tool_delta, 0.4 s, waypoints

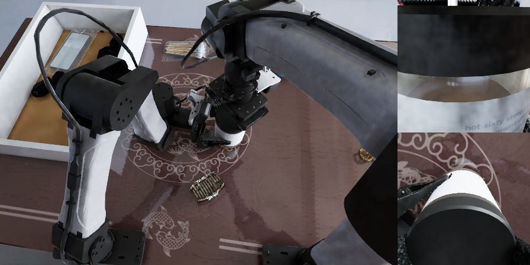R 60 448 244, 1 100 -1, 62 -1 -78, 77. L 58 521 243, 97 0 -26, -26 -1 -97, 75. Camera 571, -4 91 41, 100 4 0

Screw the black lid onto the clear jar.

R507499502500500508481 L501494500503500500518
